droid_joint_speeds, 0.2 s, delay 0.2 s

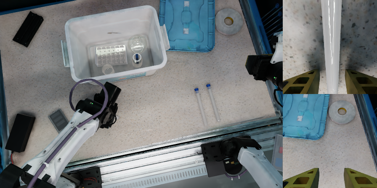R joints -17 61 59 -46 -6 -7, 291 -376 231, 66 -9 -74, -13 -99 0, 27. L joints -37 100 55 -45 1 -99, 224 132 15, 0 -1 -100, 88 -48 0, 28. Camera 172 13 761, 15 -3 -99, -20 -98 0

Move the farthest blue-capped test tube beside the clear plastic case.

[0.00, 0.00, 0.00, 0.00, 0.00, 0.00, 0.71, 0.00, 0.00, -0.01, 0.02, 0.01, 0.00, 0.77]
